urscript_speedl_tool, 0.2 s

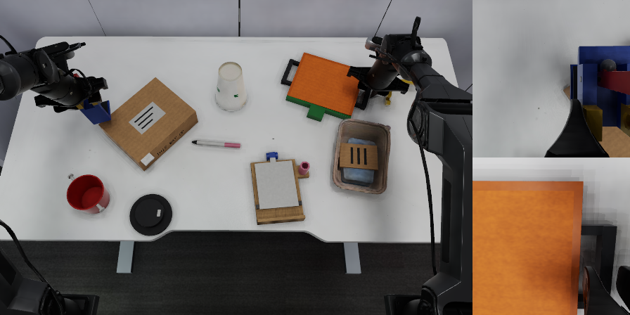R 338 823 532, 5 98 17, 93 2 -36, 22. L -342 702 436, 2 95 32, 96 -11 25, 44. Camera 857, -1 92 39, 100 1 0

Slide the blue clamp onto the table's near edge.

speedl(in_tool([-0.001, -0.001, -0.048, 0.00, 0.01, 0.00]), a=5) # right
rq_move(198) # right
speedl(in_tool([-0.076, 0.028, -0.037, -0.03, 0.01, -0.09]), a=5) # left
rq_move(255) # left
